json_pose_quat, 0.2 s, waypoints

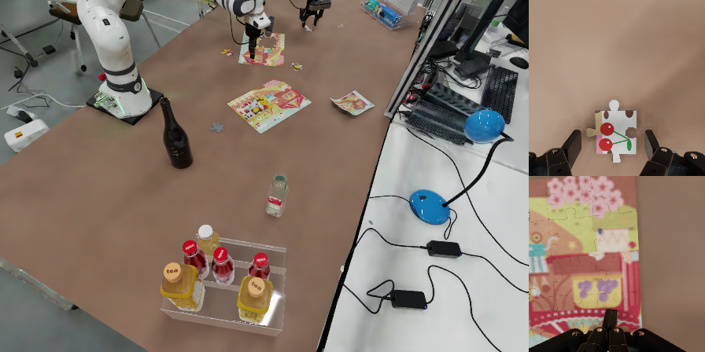R 262 36 28, 0 1 -100, 34 -94 -1, 0. L 400 492 18, 0 1 -100, -68 -74 -1, 71. Camera 851 -1140 873, -20 53 -82, 90 44 6
{"right": {"position": [0.262, 0.036, 0.028], "rotation": [0.004, -0.985, -0.174, -0.001], "gripper": 0.000}, "left": {"position": [0.400, 0.492, 0.018], "rotation": [0.003, -0.932, 0.362, -0.001], "gripper": 0.071}}

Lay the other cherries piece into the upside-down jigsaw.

{"right": {"rotation": [0.004, -0.985, -0.174, 0.000]}, "left": {"position": [0.402, 0.492, 0.008], "rotation": [0.003, -0.932, 0.362, 0.000]}}
